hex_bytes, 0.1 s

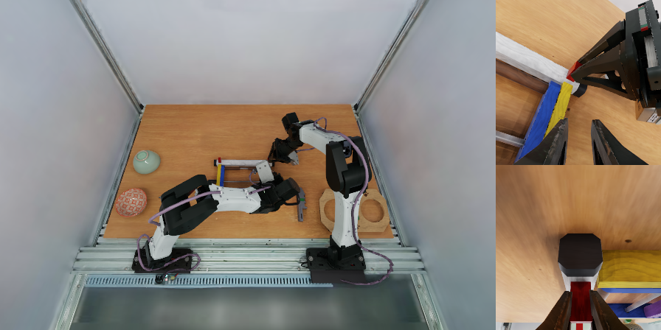R 99 813 506, -52 86 0, 0 0 -100, 14. L 92 772 414, 8 49 87, 86 -47 19, 19. Camera 858, 0 86 51, 100 0 0

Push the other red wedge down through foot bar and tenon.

7F78027F47FE7F4802B10800800800800800800CCE
